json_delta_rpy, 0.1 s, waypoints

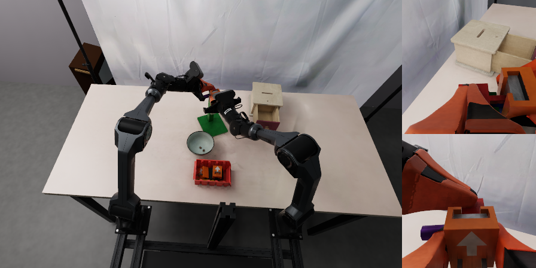R 472 -14 223, 89 38 -24, 39 -92 1, 39. L 513 14 238, 36 -84 -41, -92 -39 -1, 0. Camera -193 48 943, 54 0 -84, 2 -100 2

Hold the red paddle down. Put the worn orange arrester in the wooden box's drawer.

{"right": {"position": {"x": -1.2, "y": 0.1, "z": 22.5}, "rotation": {"roll": 0.6, "pitch": -0.4, "yaw": -0.3}, "grip": 0.00}, "left": {"position": {"x": -0.8, "y": -0.5, "z": 0.3}, "rotation": {"roll": -0.3, "pitch": 0.0, "yaw": -0.2}}}
